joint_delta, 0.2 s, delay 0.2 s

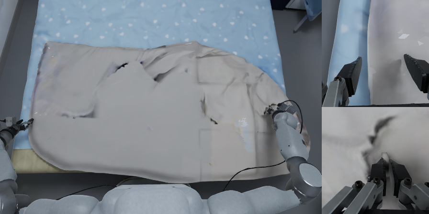R joints -18 18 -47 55 116 -25 15, 477 -725 100, 37 -28 -89, -62 -78 -1, 10. L joints 55 -29 -20 -39 -44 20 42, 427 732 91, 59 -4 -81, 8 -99 10, 58. Camera 145 -1 1367, 27 -4 -96, -1 -100 4

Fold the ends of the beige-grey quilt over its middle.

R497500498498501502503490 L481491511518510495503499
